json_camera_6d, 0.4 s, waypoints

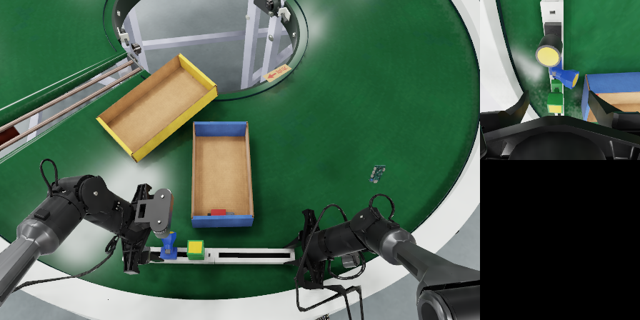R 108 208 841, -59 39 71, -2 -88 47, 30. L -158 151 753, 39 46 80, 3 -87 49, 77. Camera 850, 5 -48 -88
{"right": {"position": [0.108, 0.208, 0.841], "rotation": [-0.807, -0.263, -0.528, -0.017, -0.884, 0.466], "gripper": 0.030}, "left": {"position": [-0.158, 0.151, 0.753], "rotation": [-0.920, 0.168, 0.354, 0.027, -0.874, 0.486], "gripper": 0.077}}

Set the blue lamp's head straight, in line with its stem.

{"right": {"position": [0.108, 0.209, 0.841], "rotation": [-0.807, -0.265, -0.528, -0.016, -0.884, 0.468], "gripper": 0.000}, "left": {"position": [-0.147, 0.148, 0.754], "rotation": [-0.910, 0.182, 0.372, 0.020, -0.879, 0.477], "gripper": 0.078}}
